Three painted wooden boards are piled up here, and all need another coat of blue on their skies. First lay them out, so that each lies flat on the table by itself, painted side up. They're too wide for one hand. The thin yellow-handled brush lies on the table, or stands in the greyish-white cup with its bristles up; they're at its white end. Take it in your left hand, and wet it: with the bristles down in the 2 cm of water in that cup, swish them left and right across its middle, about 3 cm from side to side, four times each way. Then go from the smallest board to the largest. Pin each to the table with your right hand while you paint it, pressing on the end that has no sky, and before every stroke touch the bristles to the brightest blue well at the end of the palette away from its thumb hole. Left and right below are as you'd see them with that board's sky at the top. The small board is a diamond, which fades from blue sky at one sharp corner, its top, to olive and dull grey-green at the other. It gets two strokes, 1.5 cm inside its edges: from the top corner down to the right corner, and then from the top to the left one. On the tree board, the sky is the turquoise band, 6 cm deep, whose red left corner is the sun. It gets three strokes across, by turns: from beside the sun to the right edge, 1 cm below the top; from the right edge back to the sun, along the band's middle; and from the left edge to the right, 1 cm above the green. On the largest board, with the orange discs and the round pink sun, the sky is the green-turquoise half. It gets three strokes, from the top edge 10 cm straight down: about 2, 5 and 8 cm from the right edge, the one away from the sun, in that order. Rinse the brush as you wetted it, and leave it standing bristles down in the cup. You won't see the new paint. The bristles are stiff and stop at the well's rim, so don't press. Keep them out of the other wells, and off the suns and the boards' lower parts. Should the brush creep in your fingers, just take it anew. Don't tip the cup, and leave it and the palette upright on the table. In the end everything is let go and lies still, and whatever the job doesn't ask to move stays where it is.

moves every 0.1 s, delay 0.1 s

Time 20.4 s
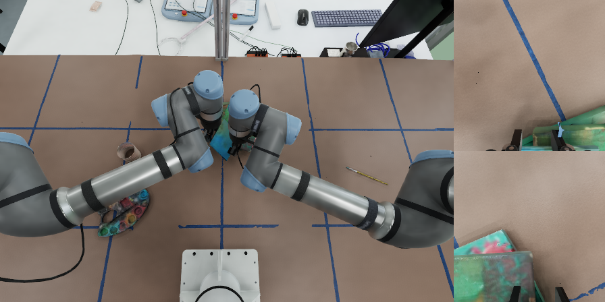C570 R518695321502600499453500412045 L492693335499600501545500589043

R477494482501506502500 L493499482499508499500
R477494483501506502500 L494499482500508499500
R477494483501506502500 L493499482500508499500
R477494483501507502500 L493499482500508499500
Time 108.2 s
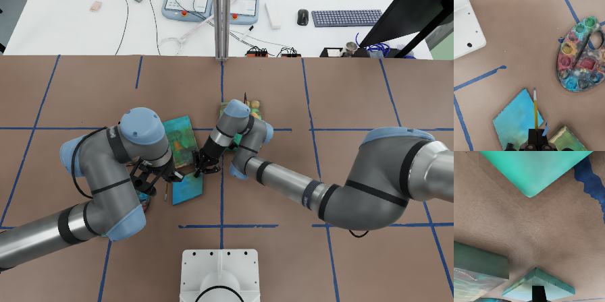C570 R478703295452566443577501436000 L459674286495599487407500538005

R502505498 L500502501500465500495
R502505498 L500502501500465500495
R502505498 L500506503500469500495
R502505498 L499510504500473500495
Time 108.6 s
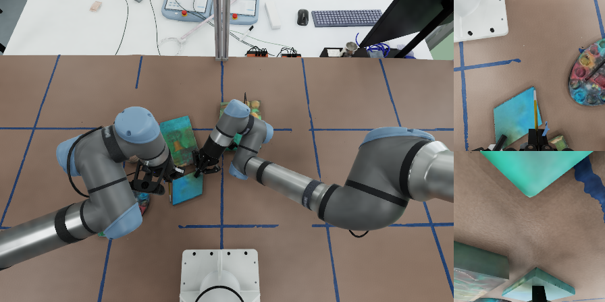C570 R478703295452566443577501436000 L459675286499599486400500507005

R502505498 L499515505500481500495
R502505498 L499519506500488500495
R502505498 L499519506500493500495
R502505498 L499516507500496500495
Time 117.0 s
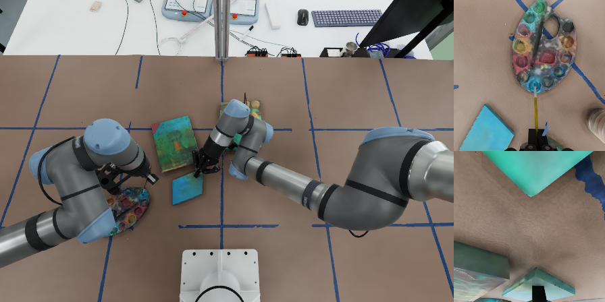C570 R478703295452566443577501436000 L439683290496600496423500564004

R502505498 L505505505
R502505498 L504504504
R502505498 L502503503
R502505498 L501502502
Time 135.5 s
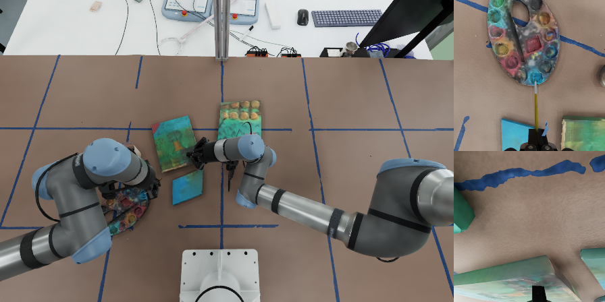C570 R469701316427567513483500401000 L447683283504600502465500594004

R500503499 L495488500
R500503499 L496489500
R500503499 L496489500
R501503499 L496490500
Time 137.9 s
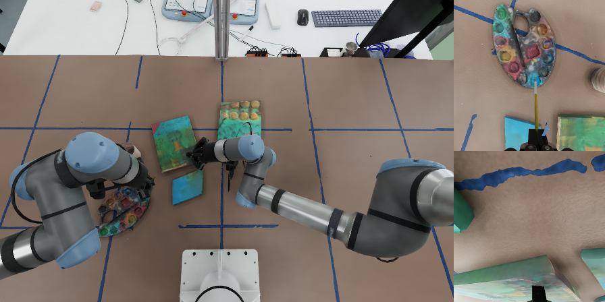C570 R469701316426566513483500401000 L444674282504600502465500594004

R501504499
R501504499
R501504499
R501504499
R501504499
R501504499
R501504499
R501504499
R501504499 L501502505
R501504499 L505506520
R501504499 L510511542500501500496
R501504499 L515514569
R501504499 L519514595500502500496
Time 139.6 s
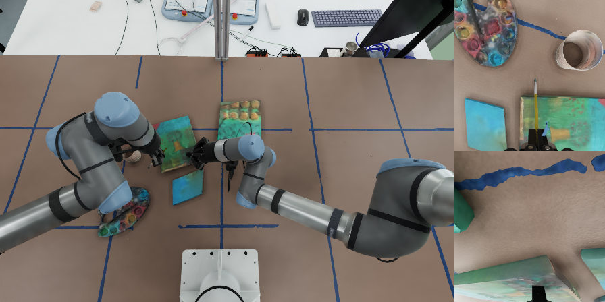C570 R469701316426566513483500401000 L450679316503600501467500594004

R501504499 L510478611501502498496
R501504499 L508471612
R501504499 L506468603
R501504499 L503472582
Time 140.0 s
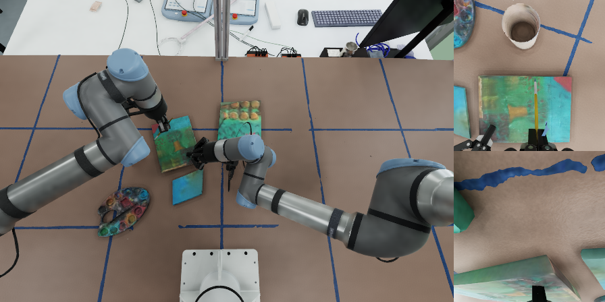C570 R469701316426566513483500401000 L452674342504600502469500595004

R501504499 L502479555
R501504499 L501487533
R501504499 L501492517
R501504499 L500496508
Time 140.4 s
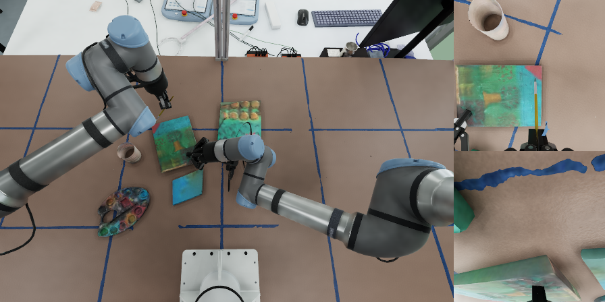C570 R469701316426566513483500401000 L452669355505600502469500595004

R501504499 L500497504
R501504499 L500498502
R501504499
R501504499
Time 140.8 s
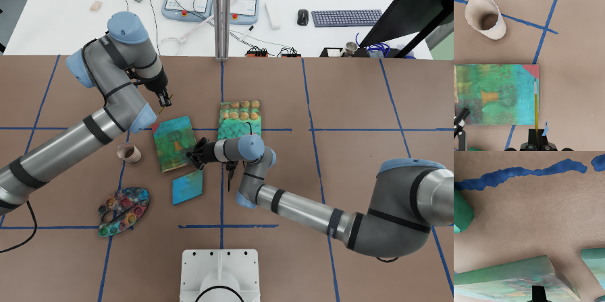C570 R469701316426566513483500401000 L452669356505600502469500595004

R501504499
R501504499
R501504499
R501504499
R501504499
R501504499
R501504499 L501506500
R501504499 L502512500
R501504499 L502516500
R501504499 L503521500
R501504499 L503523501
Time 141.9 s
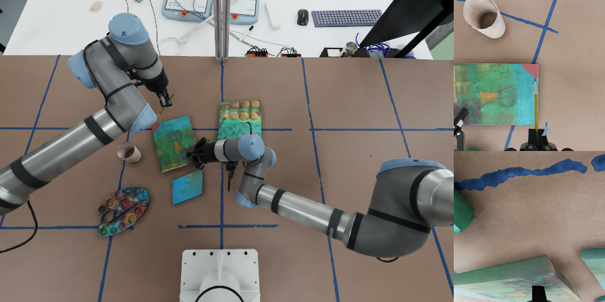C570 R469701316426566513483500401000 L453671356505600502469499595004

R501504499 L503522501
R501504499 L504522501
R501504499 L505523501
R501504499 L505521500
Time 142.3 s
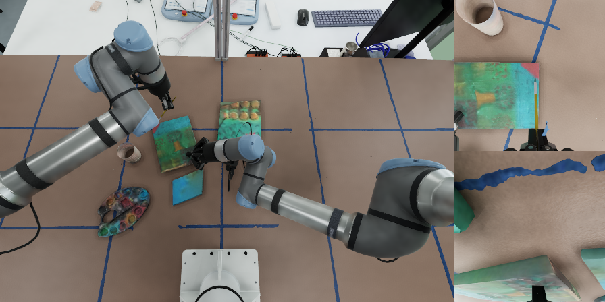C570 R469701316426566513483500401000 L453676356505600502469499595004

R501504499 L506518501
R501504499 L507515501
R501504499 L507512502
R501504499 L508510502
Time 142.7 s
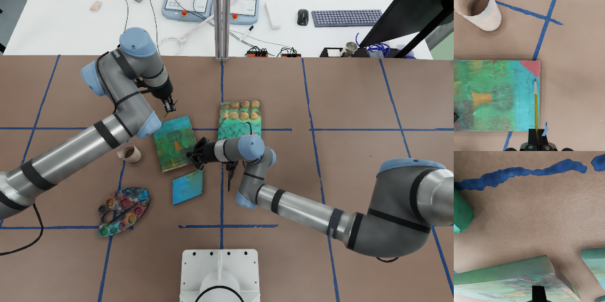C570 R469701316426566513483500401000 L454680356505600502469499595004

R501504499 L508508502
R501504499 L509508502
R501504499 L511506503
R501504499 L514505504
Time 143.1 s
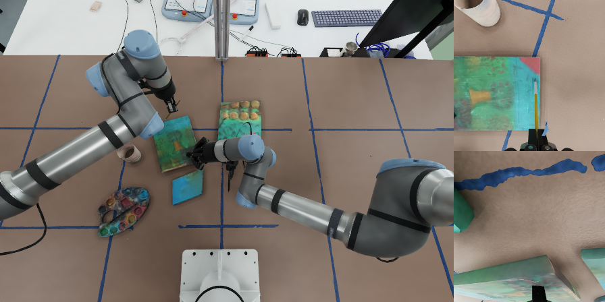C570 R469701316426566513483500401000 L456682357505600502469499595004

R501504499 L517503504
R501504499 L518502505
R501504499 L519502505
R501504499 L520502505
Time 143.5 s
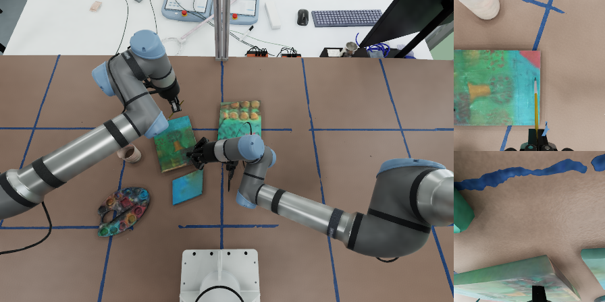C570 R469701316426566513483500401000 L459683358505600502469499595004

R501504499 L520502505
R501504499 L520501505
R501504499 L520501505
R501504499 L520501506
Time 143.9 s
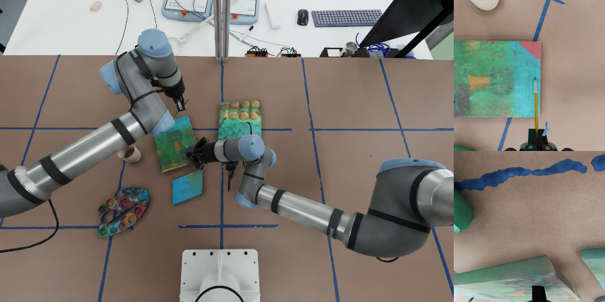C570 R469701316426566513483500401000 L464683360505600502469499595005

R501504499 L520501506
R501504499 L520501506
R501504499 L520501506
R501504499 L520501505
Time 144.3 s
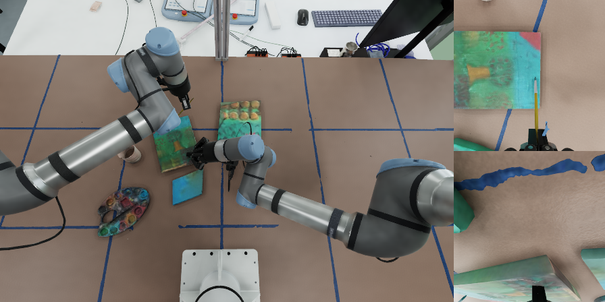C570 R469701316426566513483500401000 L469683361505600502469499595005

R501504499 L520501505
R501504499 L520502505
R501504499 L520502505
R501504499 L520502505
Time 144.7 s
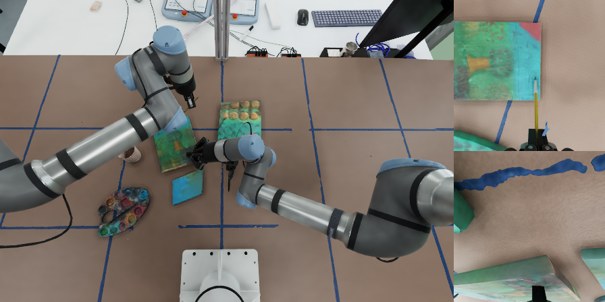C570 R469701316426566513483500401000 L473683363505600502469499595005

R501504499 L521501505
R501504499 L521501506
R501504499 L521501506
R501504499 L520501506
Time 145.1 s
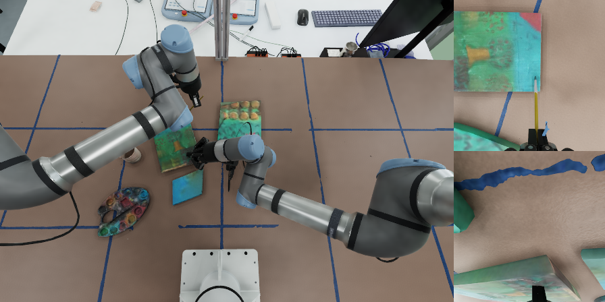C570 R469701316426566513483500401000 L478683364505600502469499595005

R501504499 L520501505
R501504499 L520501505
R501504499 L516501504
R501504499 L511501502
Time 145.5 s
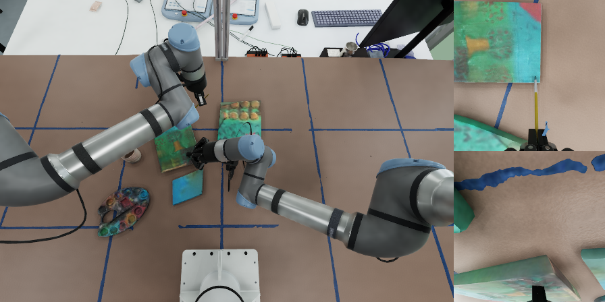C570 R469701316426566513483500401000 L482683366505600502469499595005

R501504499 L507495501
R501504499 L504489500
R501504499 L502483500
R501504499 L502478500
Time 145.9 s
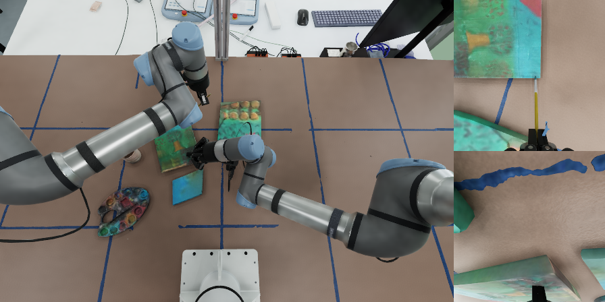C570 R469701316426566513483500401000 L484682366505600502469500595005

R501504499 L501475501
R501504499 L500475500
R501504499 L499475500
R501504499 L499480500
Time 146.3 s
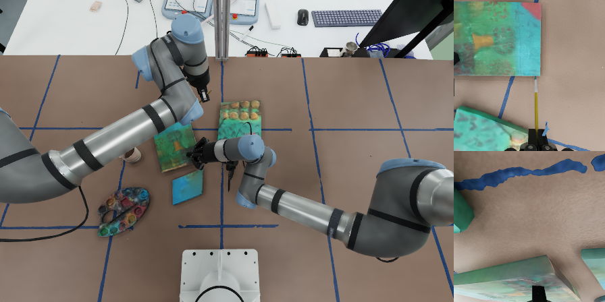C570 R469701316426566513483500401000 L485676366505600502469499595005

R501504499 L498481500
R501504499 L498480500
R501504499 L498479500
R501504499 L498477500
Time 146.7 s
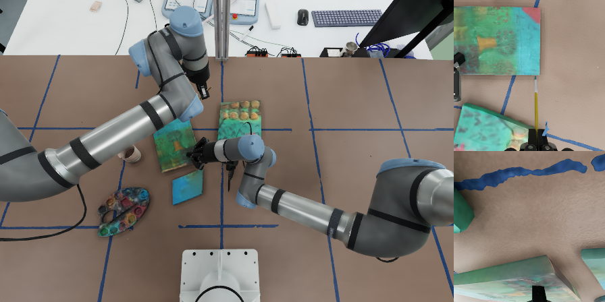C570 R469701316426566513483500401000 L485671366505600502469499595005

R501504499 L498477500
R501504499 L498476501
R501504499 L498476501
R501504499 L499480501
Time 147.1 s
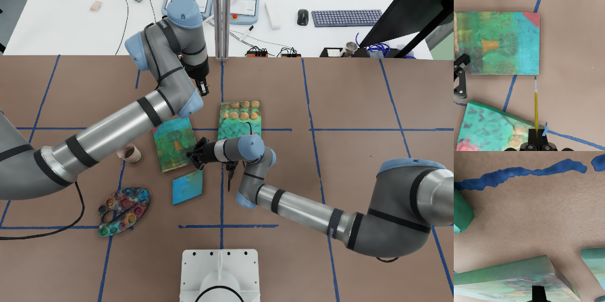C570 R469701316426566513483500401000 L484665366505600502469499595005

R501504499 L499486500
R501504499 L500491500
R501504499 L501494500
R501504499 L501496501
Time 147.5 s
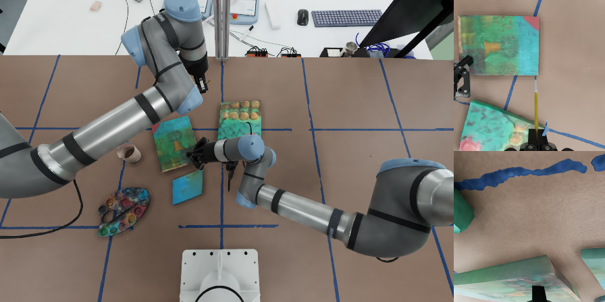C570 R469701316426566513483500401000 L484663366505600502469500595005

R501504499 L501497501
R501504499 L501498501
R501504499
R501504499
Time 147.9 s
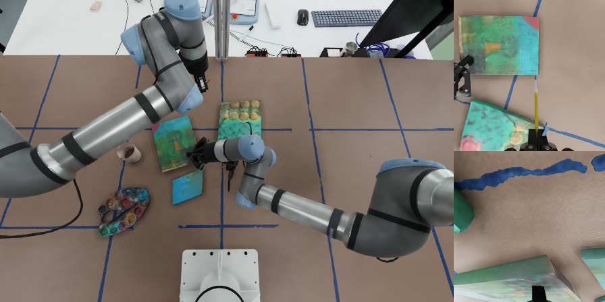C570 R469701316426566513483500401000 L484662366505600502469500595005

R501504499
R501504499
R501504499
R501504499
R501504499
R501504499 L498502498500501499495
R501504499 L495503493500505499495
R501504499 L491505486500510500495
R501504499 L485507477500517500495
R501504499 L479509467499524500495
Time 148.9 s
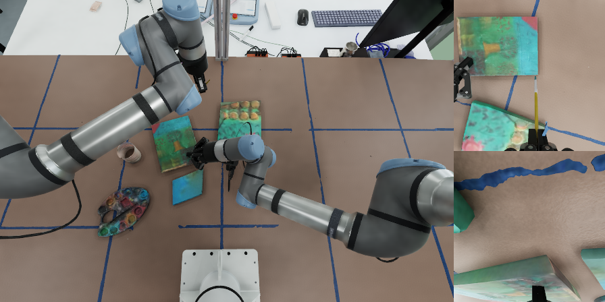C570 R469701316426566513483500401000 L483662365506600502474499596005

R501504499 L474510457499530501495
R501504499 L469510449499535500495
R501504499 L464509441499540500495
R501504499 L460508435499543500495
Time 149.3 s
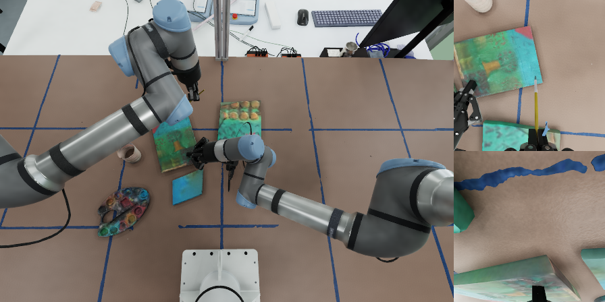C570 R469701316426566513483500401000 L477664355506600500499500600005

R501504499 L457505431499545500495
R501504499 L456502428499546500495
R501504499 L455499428499546499495
R501504499 L456496429499545499495
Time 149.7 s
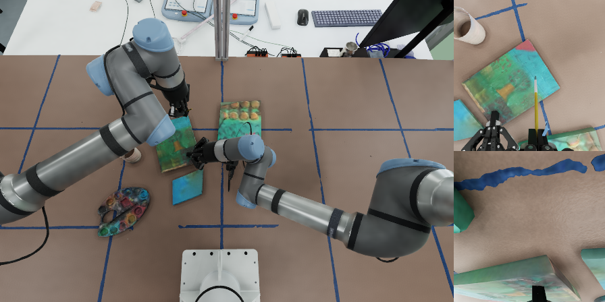C570 R469701316426566513483500401000 L467665338506600497536500593005

R501504499 L458493432499542498495
R501504499 L461492437499538498495
R501504499 L466491444500533498495
R501504499 L472492454500527499495
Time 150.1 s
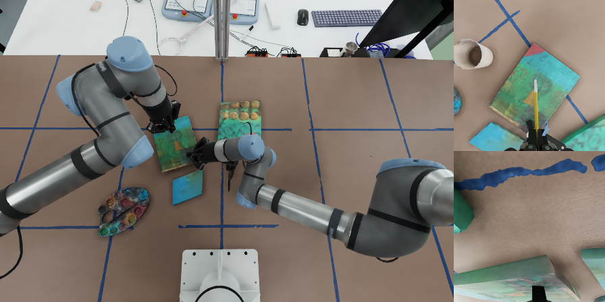C570 R469701316426566513483500401000 L457663323506600495565500576005

R501504499 L479494465500520499495
R501504499 L486496477500513500495
R501504499 L492498486500508500495
R501504499 L496499492500504500495
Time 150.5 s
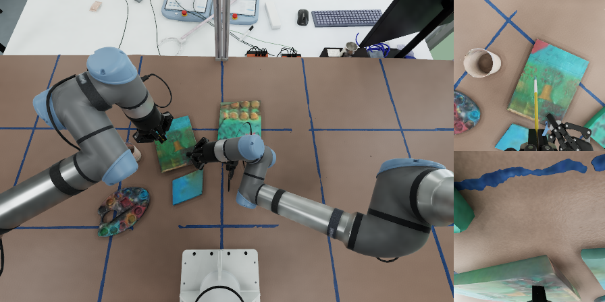C570 R469701316426566513483500401000 L453662316506600494576499565005

R501504499 L498500495
R501504499 L499500497
R501504499 L499501498
R501504499
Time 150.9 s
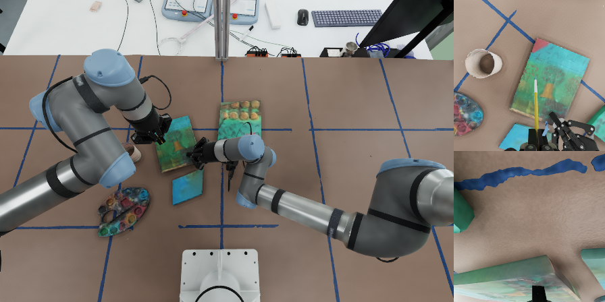C570 R469701316426566513483500401000 L453661314506600494578499563005

R501504499
R501504499
R501504499
R501504499
R501504499
R501504499
R501504499
R501504499 L498501498500502500495
R501504499 L494506490500507500495
R501504499 L487513477500514501495
R501504499 L478520462500523501495
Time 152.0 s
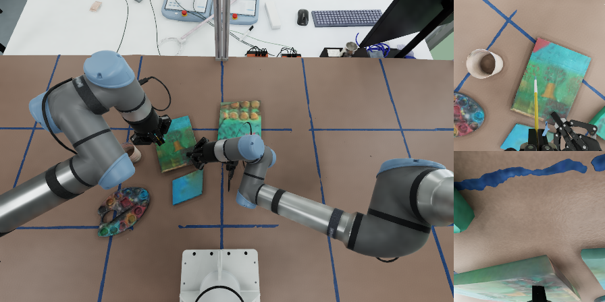C570 R469701316426566513483500401000 L452662313506600494579499562005

R501504499 L470526448500532501495
R501504499 L462530436500540501495
R501504499 L455530426499547501495
R501504499 L451527420499551501495
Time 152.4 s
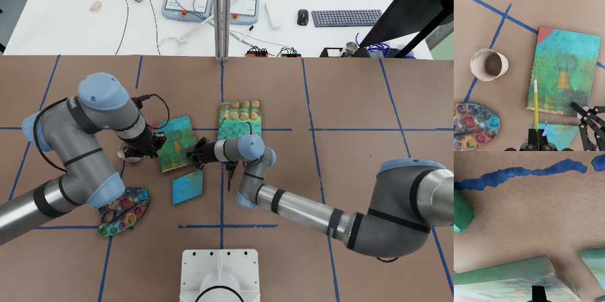C570 R469701316426566513483500401000 L444669300502600493593500537005

R501504499 L448523417498554501495
R501504499 L448516417498555500495
R501504499 L449510421498553500495
R501504499 L453504428498550499495
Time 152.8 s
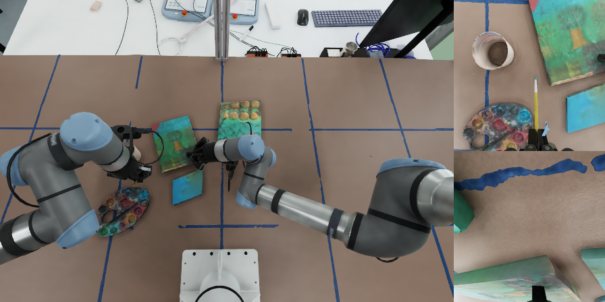C570 R469701316426566513483500401000 L432675280498600491600501493004

R501504499 L458500438498545499495
R501504499 L466497450498537499495
R501504499 L475496464498528500495
R501504499 L484497477499518500495
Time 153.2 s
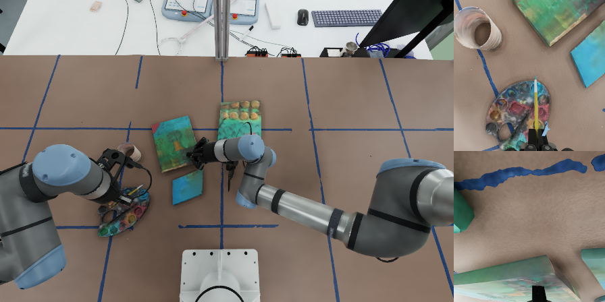C570 R469701316426566513483500401000 L423675267495599490592500462005

R501504499 L491498487499511500495
R501504499 L496498493500505500495
R501504499 L498499496
R501504499 L499499498
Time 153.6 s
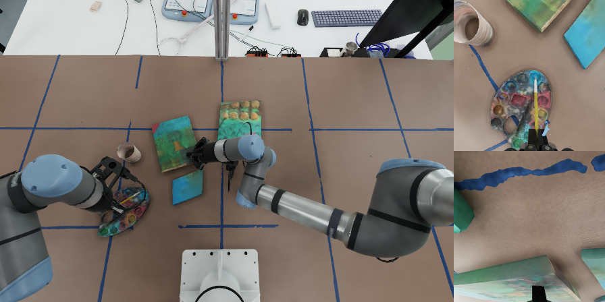C570 R469701316426566513483500401000 L420674262494599490587500451005

R501504499
R501504499
R501504499
R501504499
R501504499
R501504499
R501504499
R501504499
R501504499
R501504499 L500506501
R501504499 L500512501
R501504499 L500518501
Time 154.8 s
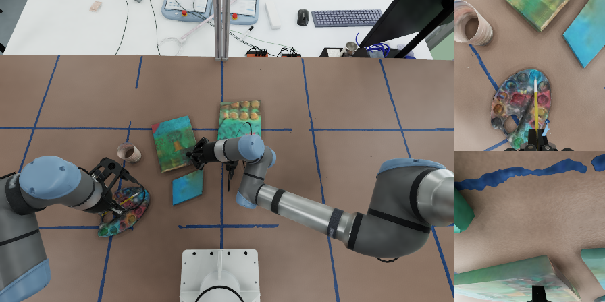C570 R469701316426566513483500401000 L420674262494599491587500451004

R501504499 L500519500
R501504499 L499520499
R501504499 L498521498
R501504499 L497518497
